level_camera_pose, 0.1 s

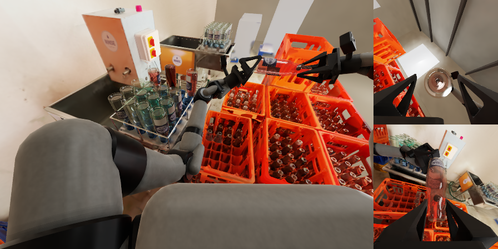R 429 224 480, -81 39 44, 28 -40 87, 37. L 277 228 535, 82 -49 31, -23 -76 -60, 89. Base. Camera 871, 1 74 67, 100 -1 0
R607556370419539544528460587037 L569557384582451531477424440089 B500500500

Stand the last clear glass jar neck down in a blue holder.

R602557371419538544529461587000 L569557384582451531477424439089
